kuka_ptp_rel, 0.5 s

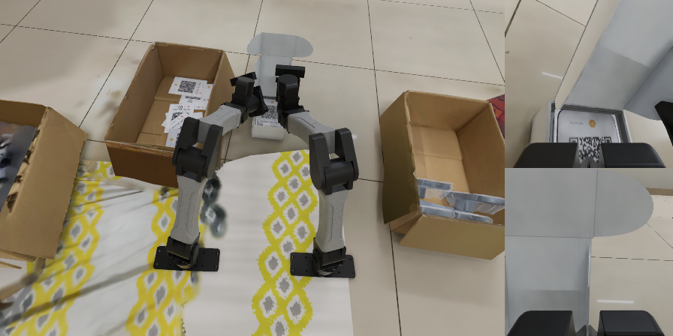R joints 17 121 86 20 22 3, 597 -96 145, 97 -10 -24, -9 -99 5, 1. L joints -17 128 93 3 13 -30, 554 -23 78, 73 -46 -50, -16 -83 53, 0. Camera -147 22 878, 48 0 -88, 4 -100 2

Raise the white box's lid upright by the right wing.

R: PTP_REL {A1 -0.12, A2 0.23, A3 0.44, A4 -0.76, A5 -0.24, A6 -0.46}
R: GRIP(0.0)
